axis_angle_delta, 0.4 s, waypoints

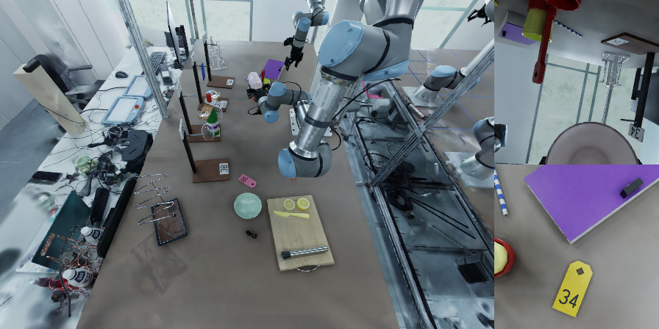R 119 -384 176, 6 -9 -99, -80 -61 1, 81. L 379 -41 257, 28 -96 -2, 95 27 -18, 76. Camera 403 1107 996, 1 -59 -80, -100 -4 2

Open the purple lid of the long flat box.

right position: -1.9 -14.2 -6.3; rotation: -0.82 -0.49 0.29 27.1; gripper: 8.0
left position: 0.0 0.0 0.0; rotation: 0.49 0.29 -0.82 0.1; gripper: 3.6
